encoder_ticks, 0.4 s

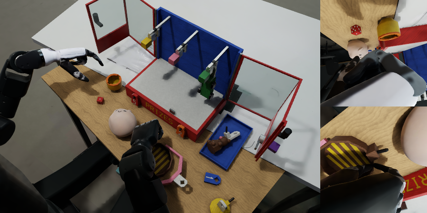R joints -37 -26 51 -21 -72 5 54, 409 -64 22, 19 -10 -98, 54 84 2, 3, tips -22 112 161, -22 137 177, -27 98 112, -47 103 114, -63 103 107. L joints -18 21 20 -18 37 14 -57, 443 239 100, 12 -89 -43, 99 6 15, 65, tips 48 96 159, 49 182 162, 42 111 102, 62 113 95, 78 117 89. Camera 156 -340 821, 40 37 -84, 68 -74 0
1624,1748,2634,1809,1233,2103,2658,3,-22,112,161,-22,137,177,-27,98,112,-47,103,114,-63,103,107,1844,2289,2270,1840,2474,2203,1400,65,48,96,159,49,182,162,42,111,102,62,113,95,78,117,89

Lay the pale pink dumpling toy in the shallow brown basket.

1614,1739,2630,1795,1252,2094,2664,0,-22,112,161,-22,137,177,-27,98,112,-47,103,114,-63,103,107,1844,2289,2270,1840,2474,2203,1400,71,48,97,159,49,182,162,42,111,102,62,113,95,78,117,89
